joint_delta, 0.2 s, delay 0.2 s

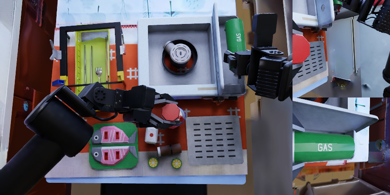R joints -14 -29 12 -102 -71 70 -44, 494 -246 133, 53 2 -85, 4 -100 0, 52. L joints -10 31 -39 -119 1 32 -60, 310 -37 202, -9 -84 -53, -99 11 0, 46. Camera 230 11 843, 19 2 -98, 1 -100 -2

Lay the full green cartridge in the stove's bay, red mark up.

R500500500500500500500460 L498485490507495499508455
